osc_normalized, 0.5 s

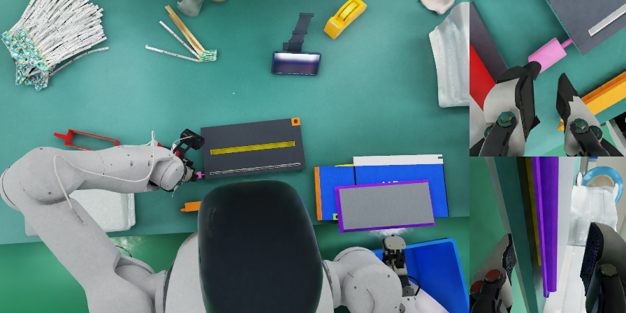R 48 -470 45, 97 2 -23, 24 0 97, 59. L 296 148 79, 7 -21 -97, -54 -83 14, 13. Camera 147 17 1279, 16 -1 -99, -6 -100 0

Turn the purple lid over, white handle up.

[-0.001, 0.003, 0.001, 0.005, 0.006, 0.007, 0.05, -0.006, 0.006, -0.036, -0.056, -0.087, 0.527, 1.00]
